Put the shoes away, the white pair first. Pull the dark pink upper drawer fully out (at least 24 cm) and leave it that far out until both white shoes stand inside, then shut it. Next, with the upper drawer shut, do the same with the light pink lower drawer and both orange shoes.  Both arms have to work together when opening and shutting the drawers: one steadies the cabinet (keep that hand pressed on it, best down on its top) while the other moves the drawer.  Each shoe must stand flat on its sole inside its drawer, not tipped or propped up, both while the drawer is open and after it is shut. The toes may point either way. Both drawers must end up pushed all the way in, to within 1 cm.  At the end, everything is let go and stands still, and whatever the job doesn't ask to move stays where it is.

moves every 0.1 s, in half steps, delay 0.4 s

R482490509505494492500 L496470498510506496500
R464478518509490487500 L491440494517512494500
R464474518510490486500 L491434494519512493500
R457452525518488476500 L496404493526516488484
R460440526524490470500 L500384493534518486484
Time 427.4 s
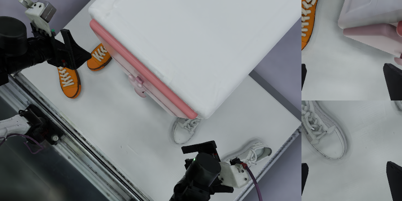C587 R544655216559577524535502407090 L447643300554565553584459465089

R457438525526490467500 L503378493535522485489
R452436536529490467500 L507376493537522483483
R457436540531490466500 L510378494535524485484
R459436540529492467500 L513384494536522486488
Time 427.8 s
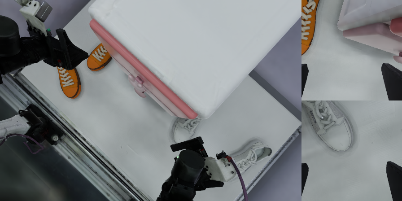C587 R536655219559575530544502410090 L447638300557562555582460459080

R458436546531492466500 L516384495536524486482
R456432550531492466500 L521392499535524487483
R460432549531492466500 L523396499533524488488
R457430551531492466495 L528396499535522487483
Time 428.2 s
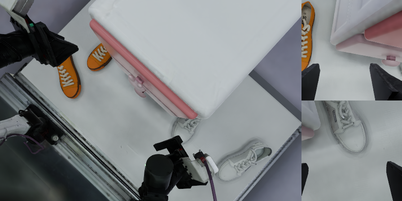C587 R525649224563565543554504416090 L448622300565549558576463446058

R457430551529494467495 L529398498535522487483
R451430553529494467500 L531396497536524486488
R471444540523498473500 L524416497529518489500
R468450542522498474500 L533418496530520488484
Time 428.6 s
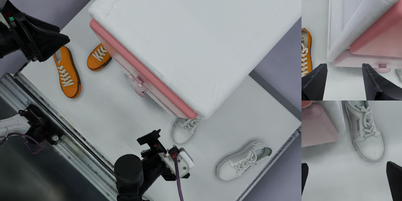C587 R515644231565552555562505422090 L450608301573537558568468434039

R464450544522498474500 L540416496532520487484
R450446551523496473500 L553404494535524485490
R456456542519498478500 L545418493531520485500
R460454542519500478496 L556428495530520488493
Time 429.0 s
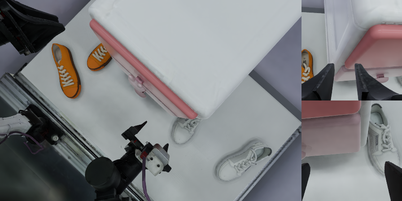C587 R506637238566537565569505428086 L453598302578528556562474426022

R463448545520500480500 L565436498531522489493
R454442551522498479500 L579432501535524487500
R459446543520498483500 L568444502530520488500
R467440540521500484500 L559456500526516488500
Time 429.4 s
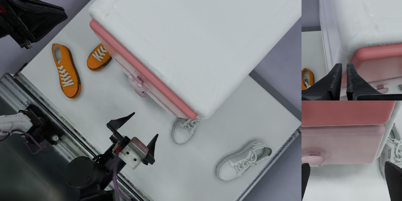C587 R498633245565526571573503432085 L459591303583520553556480420006

R477434534521502489500 L549452495523514488500
R480432532522502490500 L545446493525514487500
R481440529521502492500 L541448493522514486500
R483448522517502494500 L536458493520512487500
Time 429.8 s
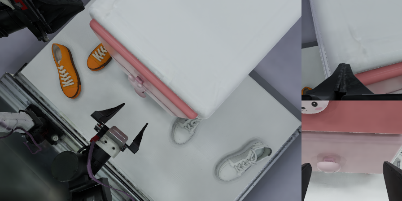C587 R491632252564517575576498435082 L470588305587515547549488414000

R486452519516502495500 L531460492519510488500
R488454515515502498500 L527458490517510489500
R487456513515502498500 L527460490517510489500
R487458513515502498500 L526462493515510490500
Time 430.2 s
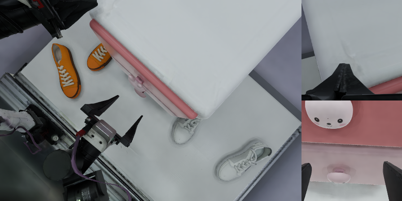C587 R487628257564510576577497436082 L476587306589511545545492411000

R487460513513500499500 L525466491515510490500
R489464509512500500500 L519462488512510490500
R494464506512502500500 L512464485512508490500
R497466502510502501500 L506460484510508489500
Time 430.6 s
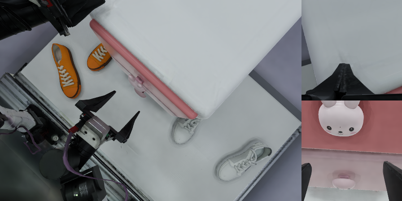C587 R485626260564506577577496436082 L480586307590509543544495410000

R496470500510502501500 L506462484510506489500
R496472500510502501500 L505464485510506489500
R497472499511502502500 L505464485510506489500
R497476499508502502500 L503468486509506492500
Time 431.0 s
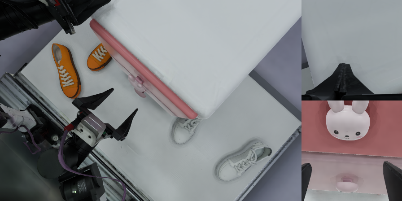C587 R484625261564504577577496437082 L482586308590508542542497409000

R500482500506500501500 L501474490506504494500
R500492500 L498482494504502495500
L502496499
L504512502
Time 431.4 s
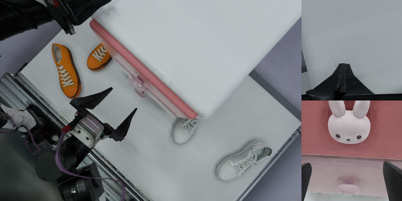C587 R484623262564502577577498436082 L483584307591506541541497409000

R500504500 L502516503
R500504500 L501516502
R500504500 L498508501
R500504500 L497504499
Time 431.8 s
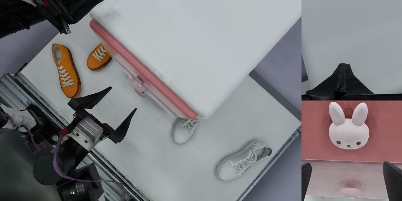C587 R484621262564500577577500436082 L482580305592500539539499408000

R500504500 L496500498
R500504500 L496500498
R500504500 L494498499
R498504501 L494498499
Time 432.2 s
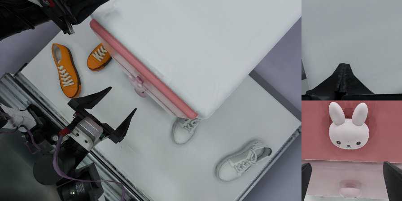C587 R484621262564500577577500436082 L483582306592502539539499408000

R500504500 L496498498
L496498498
L496498498
R500504500 L494498499
R500504500 L496498498
L497498499
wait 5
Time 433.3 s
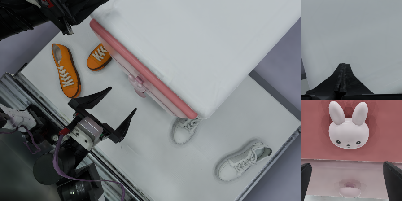C587 R484621261564501577577499436082 L483582306592502539539499408000

R514504517 L500528504496500509500
R524508530 L502550506494498516500
R530510540 L501566509491498520500
R530506540 L501564509493498519500
R530492536 L499552506495500518500
R524480530507500503500 L497536502495500515500
R523476525508500505500 L496532500495500515500
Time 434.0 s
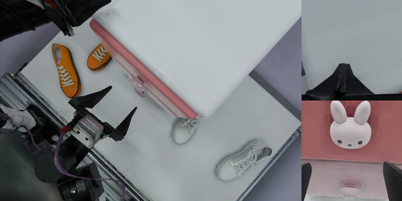C587 R485622263564501577577498436082 L483585306592506539539498408000

R522480524508500505500 L496538500494500516500
R521484522507500503500 L498544501492500517500
R518486521507500503500 L500550504492500517500
R518484521507500503500 L500556504491500520500
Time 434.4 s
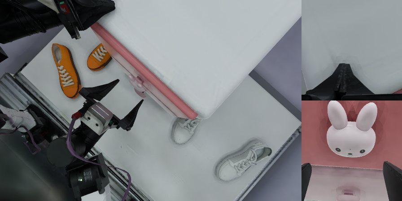C587 R488625268564502577577496436082 L483591306591513539539498408000

R520482520507502503500 L502562503488498522500
R518480517507502503500 L502564503488498522500
R515480512507502503500 L500562504488498522500
R511482510507502503500 L503564505487500520500
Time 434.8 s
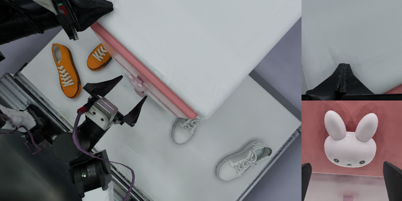C587 R491625270563502577577496437082 L483591306591514539539500408000

R509482506507502503500 L503564505487500520500
R509482506507502503500 L503564505487500520500
R510482505507502503500 L503564505487500520500
R510484505507502503500 L503562505487500520500
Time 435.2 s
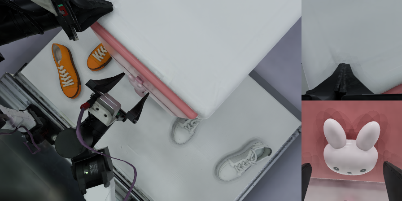C587 R492625272564502577577496437082 L482591306591514539539500408000

R507490503 L503562505487500520500
R502496503 L503560505486500519500
L503560505486500519500
L504558507487500518500
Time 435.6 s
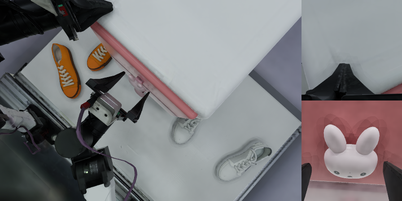C587 R493623272564502577577497436082 L482591306591514539539501408000

L504558507487500518500
R499496498 L504558507487500518500
R499496498 L504558507487500518500
R503496505501500502486 L504558507487500518500
